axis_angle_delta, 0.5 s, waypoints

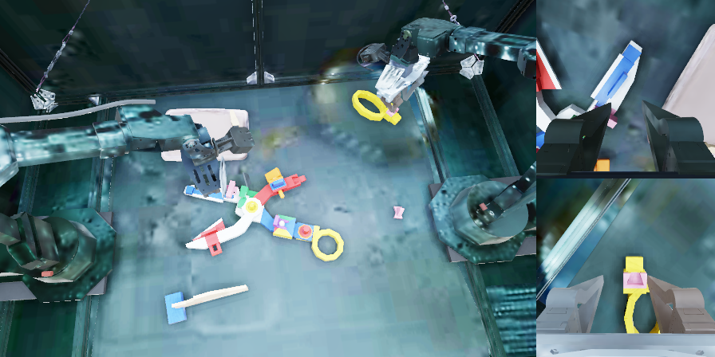R 307 -344 52, -16 -13 -98, -64 77 0, 51. L 135 149 84, 3 1 -100, 95 31 3, 35. Camera -168 27 795, 37 -3 -93, -9 -100 -1

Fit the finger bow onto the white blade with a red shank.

right position: 0.0 1.4 -0.2; rotation: 0.57 -0.76 -0.32 1.9; gripper: 5.1
left position: 0.0 0.0 0.0; rotation: 0.11 -0.45 -0.89 0.1; gripper: 3.5
